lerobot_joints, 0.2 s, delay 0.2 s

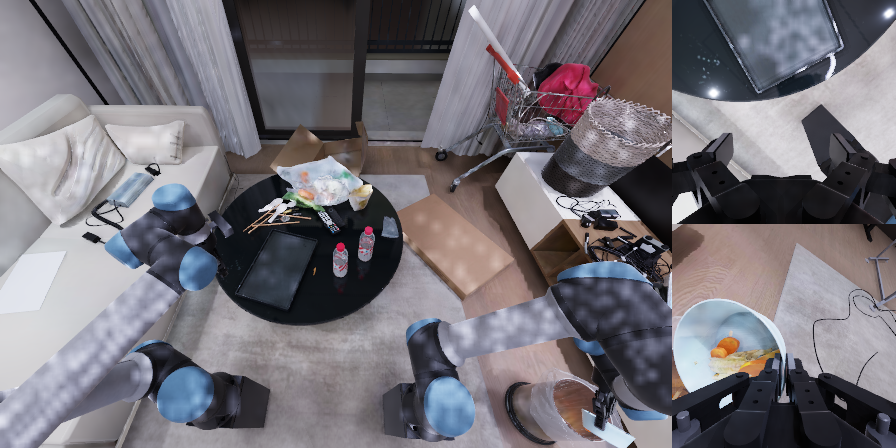R joints -265 -52 106 -122 -139 81, -9 -857 19, -78 19 -60, -18 85 49, 4. L joints -205 -116 116 -88 -90 18, 325 328 309, -4 1 -100, -68 -73 2, 85. Camera -49 -62 1000, 62 3 -78, 4 -100 -1
{"right_j1.pos": -265.2, "right_j2.pos": -51.7, "right_j3.pos": 106.0, "right_j4.pos": -121.8, "right_j5.pos": -139.3, "right_j6.pos": 80.9, "right_grip.pos": 5, "left_j1.pos": -204.8, "left_j2.pos": -115.5, "left_j3.pos": 116.2, "left_j4.pos": -88.0, "left_j5.pos": -90.3, "left_j6.pos": 18.2, "left_grip.pos": 100}

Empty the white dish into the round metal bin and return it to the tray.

{"right_j1.pos": -259.5, "right_j2.pos": -39.2, "right_j3.pos": 88.1, "right_j4.pos": -80.4, "right_j5.pos": -150.8, "right_j6.pos": 107.7, "right_grip.pos": 0, "left_j1.pos": -204.8, "left_j2.pos": -115.5, "left_j3.pos": 116.2, "left_j4.pos": -88.0, "left_j5.pos": -90.3, "left_j6.pos": 18.2, "left_grip.pos": 100}
